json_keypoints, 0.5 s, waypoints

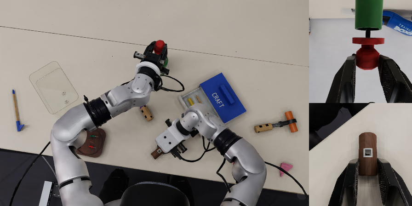R 201 -2 14, -50 45 -74, 67 75 0, 21. L 458 43 173, 91 -17 -38, 18 98 -2, 25. Camera 88 7 970, 25 3 -97, 14 -99 0
{"right": {"points": [261.0, -56.1, 103.0, 187.1, -17.8, 14.2, 214.7, 13.1, 14.2]}, "left": {"points": [348.4, 64.2, 218.1, 461.6, 65.7, 172.3, 453.5, 21.1, 173.2]}}

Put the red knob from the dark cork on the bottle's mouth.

{"right": {"points": [263.7, -56.2, 100.8, 198.6, -8.4, 11.4, 212.5, 6.0, 11.3]}, "left": {"points": [348.4, 66.3, 207.9, 459.0, 54.9, 161.8, 455.4, 35.2, 162.3]}}
